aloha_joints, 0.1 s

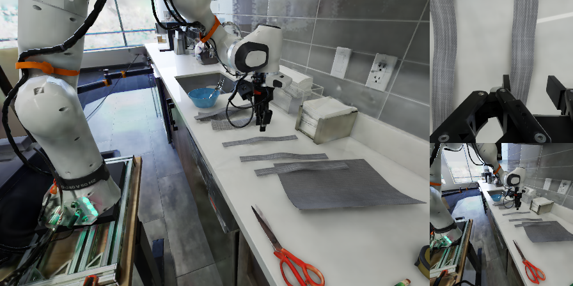R joints 21 23 -9 -113 5 136 15, 596 138 71, -1 0 -100, 10 99 0, 48. Camera 275 -537 475, 16 82 -55, 97 -22 -4
[0.374, 0.402, -0.157, -1.970, 0.082, 2.373, 0.259, 0.54]

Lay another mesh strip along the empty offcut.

[0.368, 0.459, -0.151, -1.970, 0.093, 2.435, 0.251, 0.54]
